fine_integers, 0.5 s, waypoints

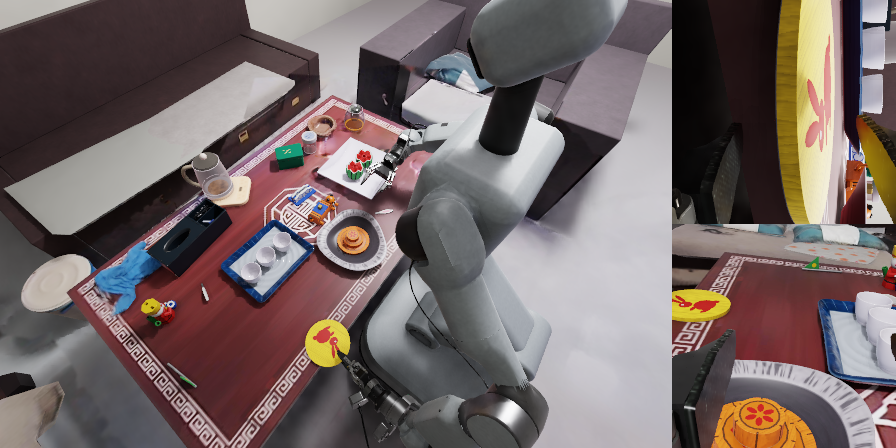R 319 -92 213, -3 99 -10, 99 5 13, 67. L 52 391 6, 97 -10 -24, 24 -3 97, 49. Camera -49 535 1035, 36 -43 -83, -76 -65 0
31896,-9211,21259,-11863,-14002,-12269,6731,5212,39130,564,14417,12969,10167,4850

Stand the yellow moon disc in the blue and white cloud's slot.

31890,-9207,21241,-11873,-14010,-12269,6816,6195,39157,429,14406,12999,10178,570
